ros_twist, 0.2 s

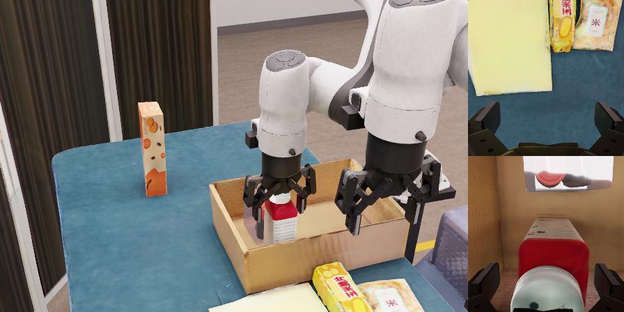R 377 -44 138, 0 1 -100, -100 -6 0, 85. L 330 249 320, 0 -1 -100, -100 -1 0, 85. Camera 704 811 810, -23 -83 -51, -96 26 0

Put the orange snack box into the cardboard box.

right_twist: {linear: {x: 0.000, y: 0.000, z: 0.010}, angular: {x: 0.00, y: 0.00, z: 0.00}}
right_gripper: {position: 0.085}
left_twist: {linear: {x: 0.000, y: 0.000, z: 0.000}, angular: {x: 0.00, y: 0.00, z: 0.00}}
left_gripper: {position: 0.085}
